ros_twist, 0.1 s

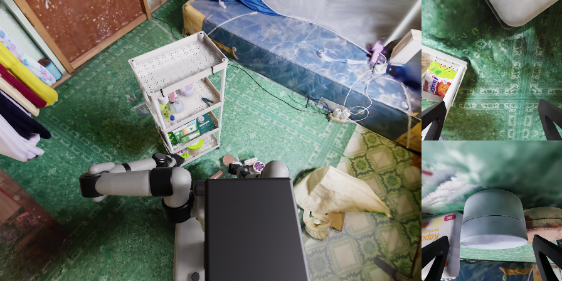R 381 -143 52, 58 -7 -81, 12 99 0, 84. L 245 241 358, 1 3 -100, -83 55 1, 89. Camera -161 43 1494, 46 0 -89, 0 -100 0

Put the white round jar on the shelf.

right_twist: {linear: {x: 0.011, y: -0.002, z: -0.018}, angular: {x: 0.00, y: 0.00, z: 0.00}}
right_gripper: {position: 0.085}
left_twist: {linear: {x: 0.000, y: 0.000, z: 0.000}, angular: {x: 0.00, y: 0.00, z: 0.00}}
left_gripper: {position: 0.089}
